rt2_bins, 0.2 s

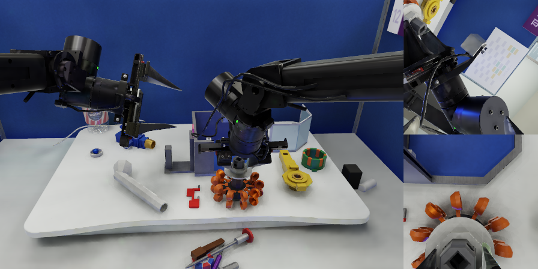R 343 -88 88, 51 0 -86, 0 -100 0, 35. L 337 47 226, 6 -96 -26, 54 -18 82, 71. Camera -209 29 465, 88 -6 -48, -7 -100 0

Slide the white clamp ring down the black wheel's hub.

0 128 128 124 128 128 128 255 128 128 128 128 128 128 50
